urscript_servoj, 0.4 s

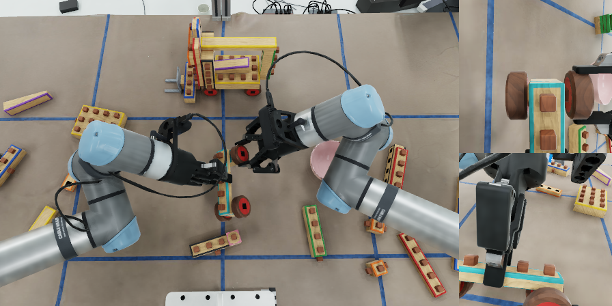R joints 36 -59 80 -21 128 -8, 437 -56 120, -3 71 -70, 99 12 7, 52. L joints -29 -124 -84 -153 -119 -91, 375 -10 112, -3 -70 -71, 2 -71 70, 32. Camera 186 -21 805, 35 -1 -94, -2 -100 0
servoj([0.6327, -1.0373, 1.3926, -0.3629, 2.2298, -0.1449]) # right
rq_move(105) # right
servoj([-0.4976, -2.1610, -1.4591, -2.6730, -2.0807, -1.5838]) # left
rq_move(162) # left

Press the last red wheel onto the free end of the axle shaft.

servoj([0.6274, -1.0316, 1.3808, -0.3548, 2.2245, -0.1447]) # right
rq_move(224) # right
rq_move(255) # left
